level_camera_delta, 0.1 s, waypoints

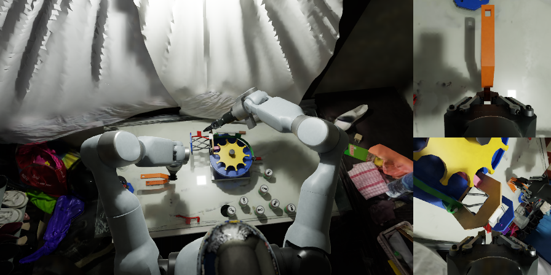R -8 1023 572, -74 67 -9, -47 -60 -64, 11. L -178 1170 382, -17 99 -2, -7 0 100, 12. Camera 1230, 0 89 46, 100 0 0

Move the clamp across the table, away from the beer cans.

R500500500500500501499 L500500501500500500507
